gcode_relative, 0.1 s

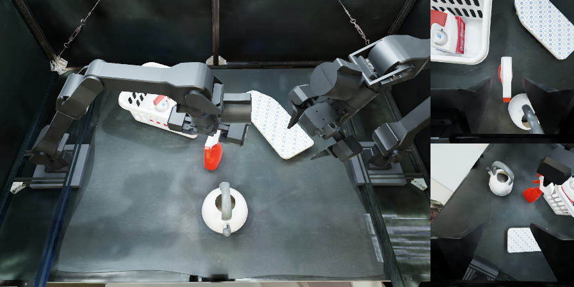R -56 -194 220, -8 42 -91, 85 50 15, 86. L 9 20 154, 30 -10 -95, -29 -96 1, 55. Camera -420 12 777, 54 0 -84, -1 -100 0

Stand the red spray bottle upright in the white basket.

T2 G91 G1 X1.1 Y-0.3 Z-2.1 A0.0 B0.0 C0.0 S54.8
